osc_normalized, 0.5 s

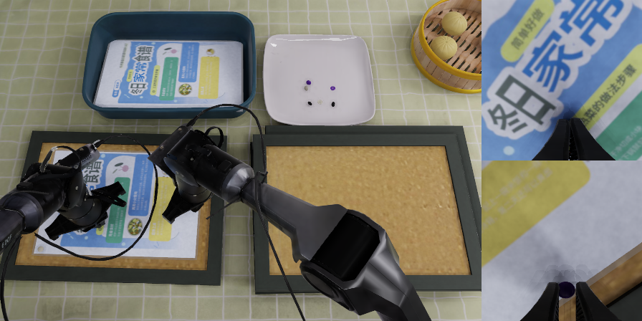R 297 85 34, 5 7 -100, 78 -62 -1, 9. L 258 266 25, 7 0 -100, 61 -79 4, 0. Camera 3 -7 866, 41 1 -91, 2 -100 0

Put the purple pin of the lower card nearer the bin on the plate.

[0.300, -0.088, 0.181, 0.120, -0.102, -0.152, 1.00, 0.000, 0.000, 0.000, 0.000, 0.000, 0.000, 1.00]
